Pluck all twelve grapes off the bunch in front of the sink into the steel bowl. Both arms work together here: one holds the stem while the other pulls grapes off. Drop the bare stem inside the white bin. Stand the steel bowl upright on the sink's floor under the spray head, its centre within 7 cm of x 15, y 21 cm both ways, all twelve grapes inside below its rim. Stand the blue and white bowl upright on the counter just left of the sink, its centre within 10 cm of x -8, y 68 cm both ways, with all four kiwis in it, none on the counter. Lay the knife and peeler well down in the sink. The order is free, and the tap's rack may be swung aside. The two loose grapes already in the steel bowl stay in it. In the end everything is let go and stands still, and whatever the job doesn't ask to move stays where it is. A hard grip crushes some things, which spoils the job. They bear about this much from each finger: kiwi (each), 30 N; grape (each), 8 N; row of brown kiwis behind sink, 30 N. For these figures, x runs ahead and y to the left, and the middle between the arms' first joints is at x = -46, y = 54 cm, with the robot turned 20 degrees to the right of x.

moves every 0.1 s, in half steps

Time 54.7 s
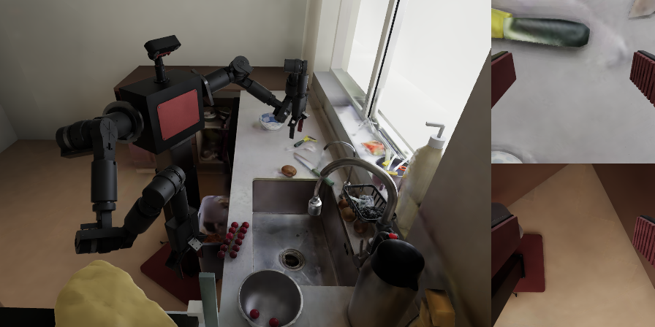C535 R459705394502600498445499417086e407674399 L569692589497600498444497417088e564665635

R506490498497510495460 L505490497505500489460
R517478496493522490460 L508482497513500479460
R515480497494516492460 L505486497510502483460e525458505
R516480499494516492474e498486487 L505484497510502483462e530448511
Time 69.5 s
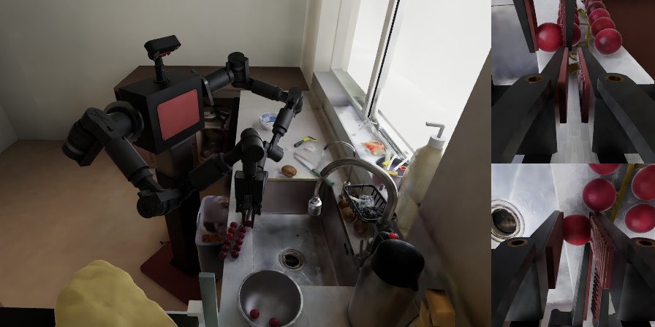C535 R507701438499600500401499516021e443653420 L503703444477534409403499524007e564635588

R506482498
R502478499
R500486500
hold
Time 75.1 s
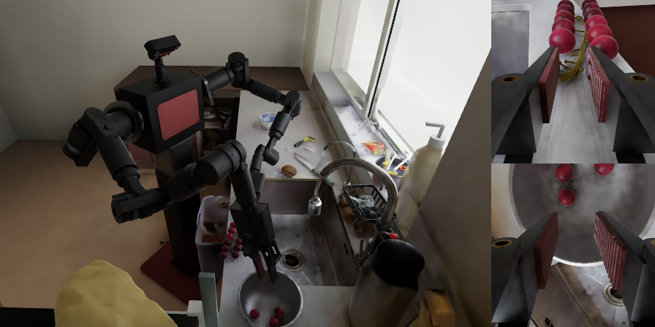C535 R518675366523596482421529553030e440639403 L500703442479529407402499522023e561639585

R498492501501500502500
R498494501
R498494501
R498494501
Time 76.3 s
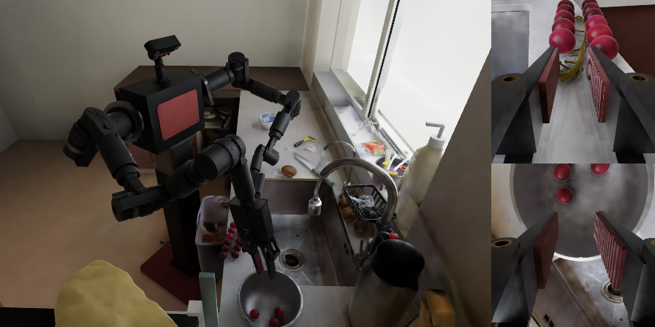C535 R517672367523596483420528553030e441637403 L500703442479529407402499522023e561639585

hold
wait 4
L502500499
L503502498
L503504498
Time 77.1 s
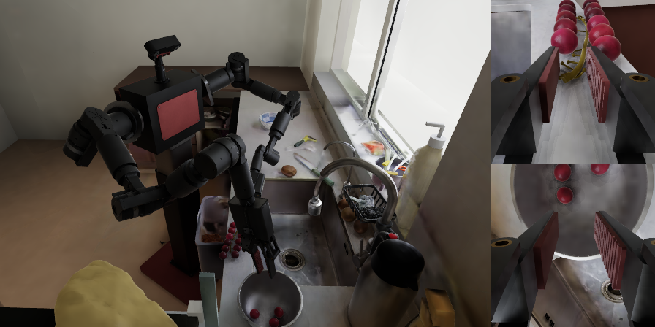C535 R517672367523596483420528553030e441637403 L501703441479529407402500522023e561639585

L503504498
L502504499
L502502499500500500493
L501502497500500500493
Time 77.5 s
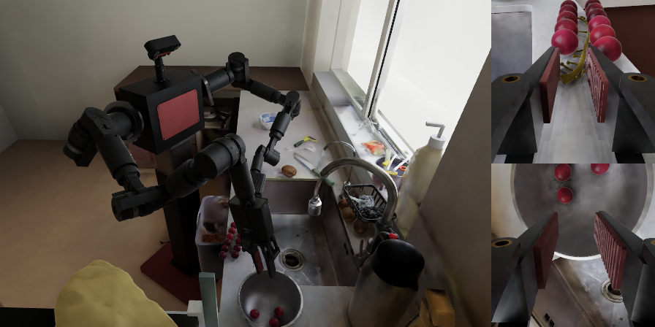C535 R517672367523596483420528553030e441637403 L501703441479529407402500522019e561639585

L500502500500500500488
L499500503500500500494
L500500500500500500487
L500502500500500500491
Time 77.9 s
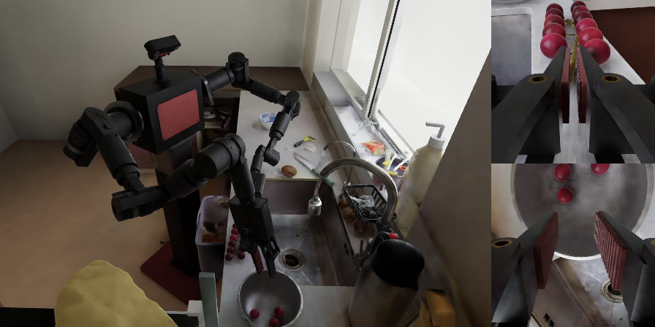C535 R517672367523596483420528553030e441637403 L501702440479529406402500522004e561639585

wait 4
L500500500
L500498500
hold
hold
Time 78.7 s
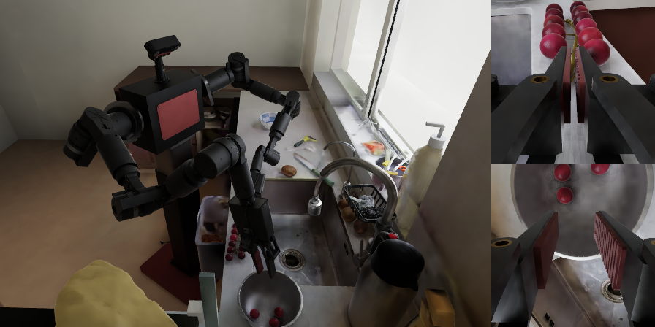C535 R517672367523596483420528553030e441637403 L501702440479529406402500522003e561639585

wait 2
L500498500500500500522
L500498500500500500522
L500500500500500500519
hold
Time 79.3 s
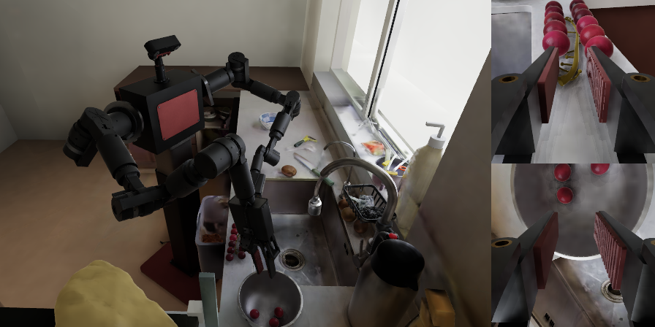C535 R517672367523596483420528553030e441637403 L501703441479529407402500522023e561639585

hold
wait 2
L500486500
L500476500
L502480499
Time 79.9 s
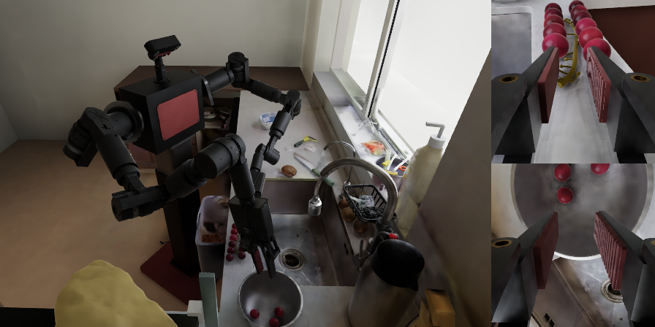C535 R517672367523596483420528553030e441637403 L501701441479530407402500522023e562638585

L502490499
hold
hold
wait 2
L498502501e501510504
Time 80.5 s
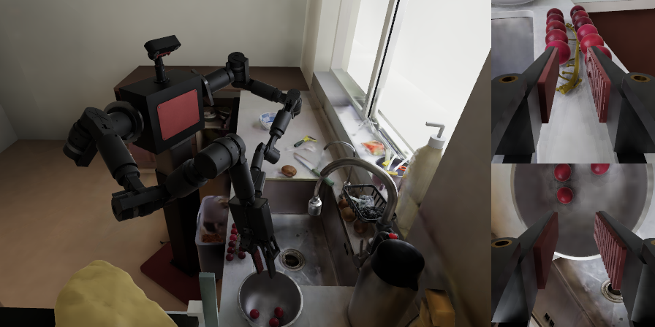C535 R517672367523596483420528553031e441637403 L501700441479529407402500522023e562638586

L499502503e501530519
L503502505e501552533
L510504508e500562543
L516504509e499558544
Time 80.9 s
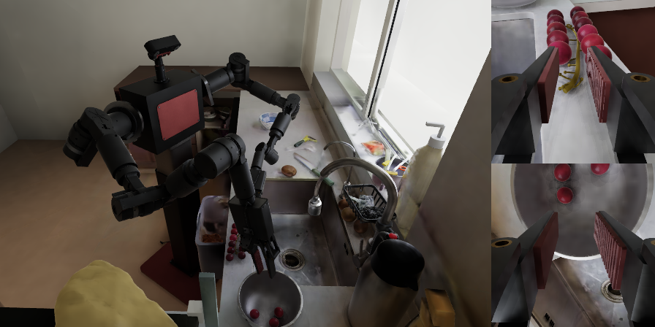C535 R517672367523596483420528553031e441637403 L502699442479529407403502523023e562646591

L514504507e498540533
L508502504e499518516
hold
hold
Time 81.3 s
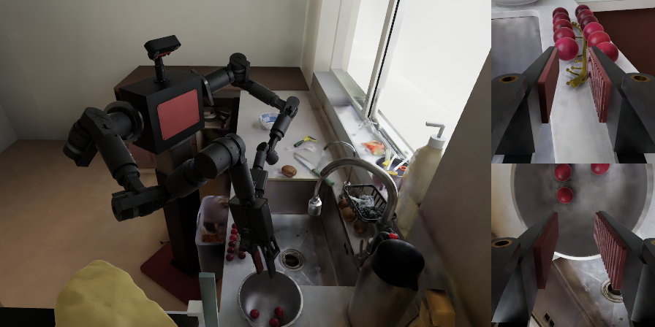C535 R517672367523596483420528553031e441637403 L504700442479529407402500522023e562650595

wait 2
L499504498
L497506495
L495508496
L496506498
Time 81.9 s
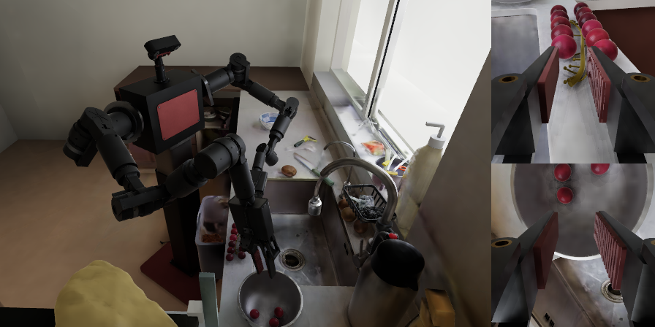C535 R517672367523596483420528553031e441637403 L503701442479529407402500522023e561651594

L496506498
L498506497
L498506497
L498504497
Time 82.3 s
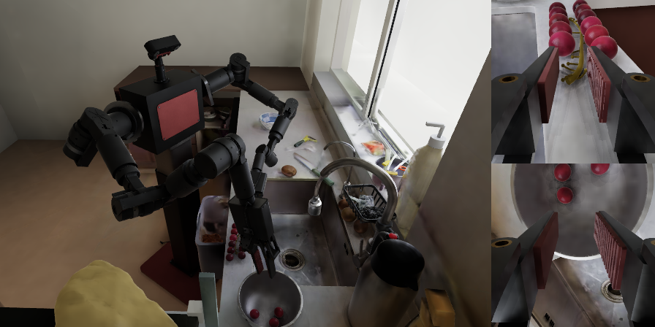C535 R517672367523596483420528553031e441637403 L502702441479529407402500522023e560652594

L498504497
L498504497
hold
L499502498
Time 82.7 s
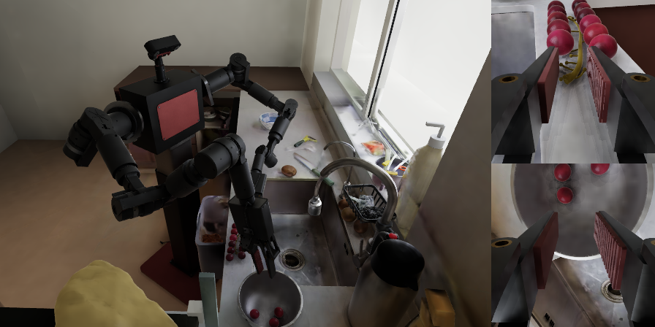C535 R517672367523596483420528553031e441637403 L502703441479529407402500522023e560653594

L499504498
L499504498
L499504498
hold
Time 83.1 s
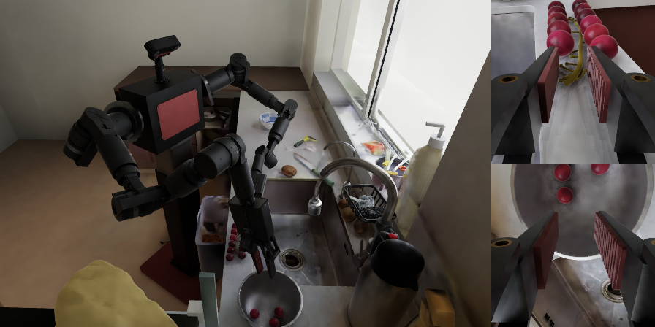C535 R517672367523596483420528553031e441637403 L502703440479529407402500522023e559654593

L500502500500500500492
L502502499500500500492
L502500499500500500488
L500500500500500500495
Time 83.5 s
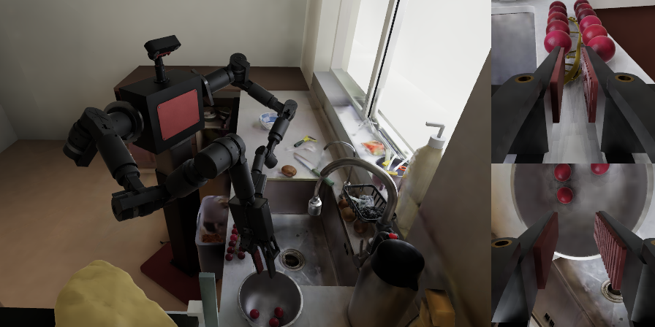C535 R517672367523596483420528553031e441637403 L502703440479529406402500522012e559654593

L500500500500500500487
L500500500500500500490
L500500500500500500495
hold
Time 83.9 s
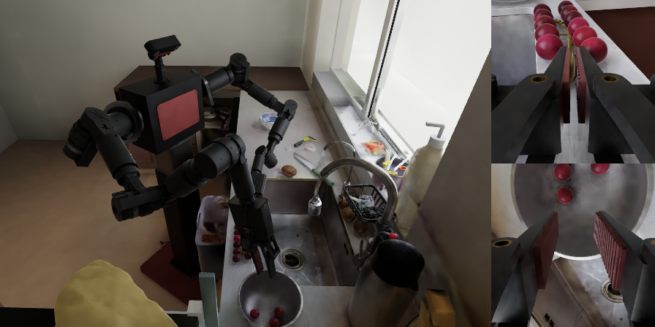C535 R517672367523596483420528553031e441637403 L502702440479528406402500522004e559654593

hold
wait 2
L500498500
hold
hold
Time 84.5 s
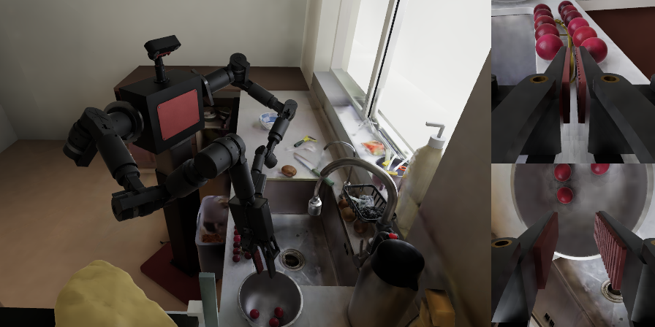C535 R517672367523596483420528553031e441637403 L502702440479529406402500522004e559654593

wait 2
L500498500500500500519
L500500500500500500519
L500500500500500500517
L502498499500500500505
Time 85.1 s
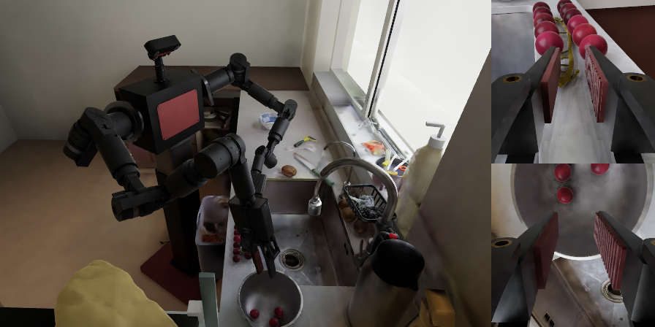C535 R517672367523596483420528553031e441637403 L502703440479529407402500522021e559654593

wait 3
L501502502
L503504501
L503504501
L504504499
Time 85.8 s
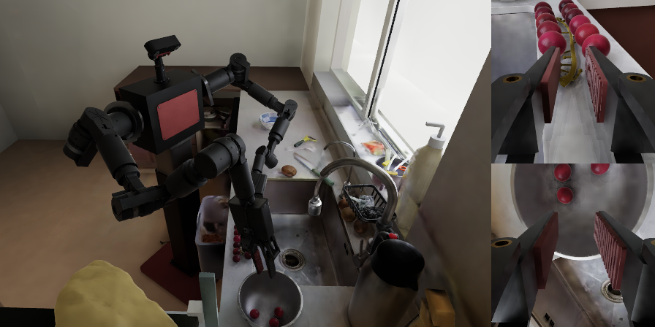C535 R517672367523596483420528553031e441637403 L502703440479529407402500522021e559654594

L504504499
L504504499
L503504501
L506506501
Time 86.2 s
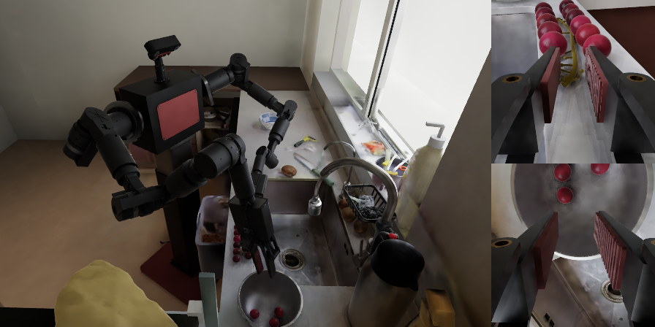C535 R517672367523596483420528553031e441637403 L503703440479528406402500522021e559655594

L506506501
L504508499
L504508499
L503506501
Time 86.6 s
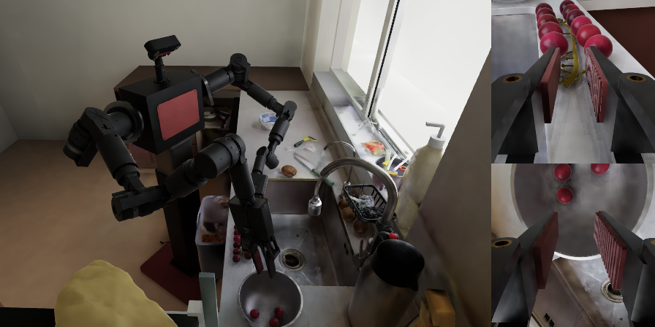C535 R517672367523596483420528553031e441637403 L503703440479528406403500522021e559656595

L504506502
L503506501
L503506501
L503506501
L503506501
L504506502
L501504502
L503506501
L503506501
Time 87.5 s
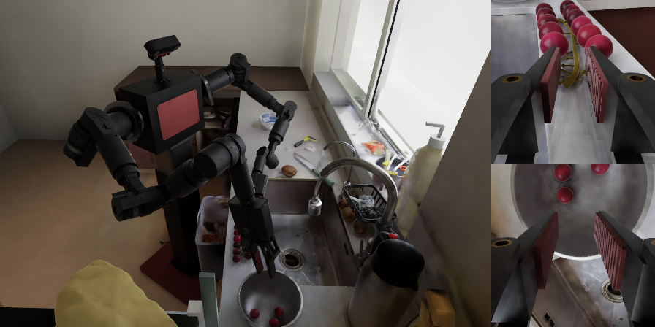C535 R517672367523596483420528553031e441637403 L503703440479528406403500522021e559656595

L504506502
L501506502
L501506502
L501504502501500502494
L498502501501500502494
L500502500500498500489
L497502499500500500495
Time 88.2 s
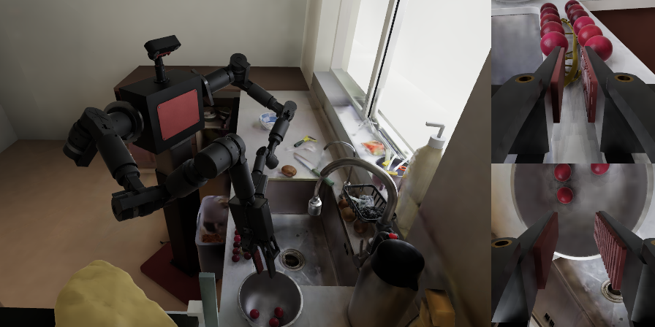C535 R517672367523596483420528553031e441637403 L504703440480528406402500521012e559656595

L496502501500500500488
L498502501500500500490
L498504501501500502493
L498504501
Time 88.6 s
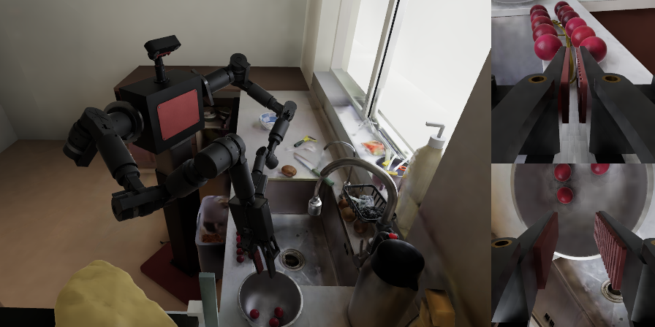C535 R517672367523596483420528553031e441637403 L503702440480527406402500521005e559656594

hold
L498504501
L498502501
L497500502
L493500505
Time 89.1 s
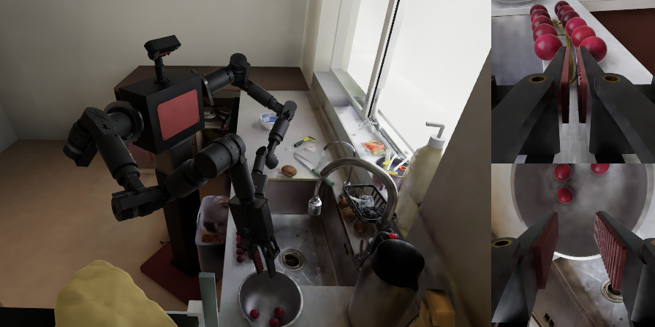C535 R517672367523596483420528553031e441637403 L503702440480528406402500521005e559656594

L492500506
L492500506
L492502506
L491502504
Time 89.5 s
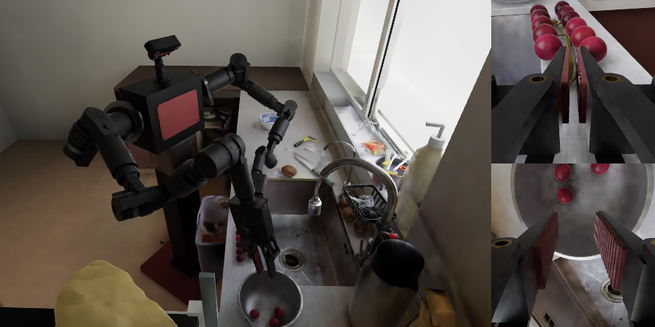C535 R517672367523596483420528553031e441637403 L503702440480528406402500521005e559655594

L491502504
L493502505
L492500506
L491500504
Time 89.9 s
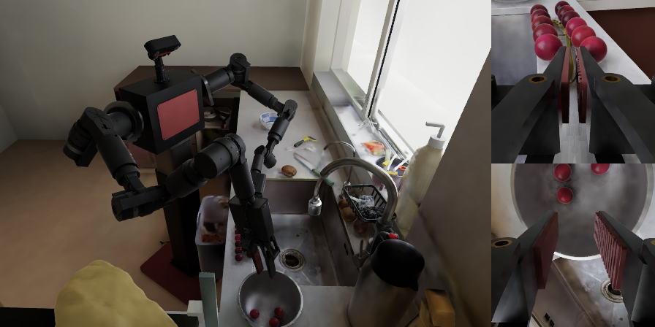C535 R517672367523596483420528553031e441637403 L502702441480528406402500521005e559654594

L492502503
L492502503
L493500505
L492500506
